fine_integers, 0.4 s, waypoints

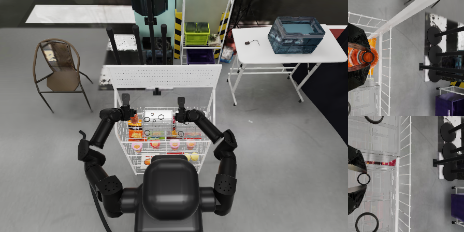R 628 -85 129, 49 0 -87, 1 -100 0, 22. L 665 271 158, 60 2 -80, 3 -100 0, 21. Camera -150 -6 1402, 53 -2 -85, -2 -100 2
62784,-8485,12852,30389,173,7890,2197,66474,27058,15755,-29708,-415,-9850,2127

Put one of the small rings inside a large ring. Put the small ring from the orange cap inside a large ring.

54467,-8868,14642,30405,278,8314,1082,57081,21669,16720,-29586,-291,-10214,1090
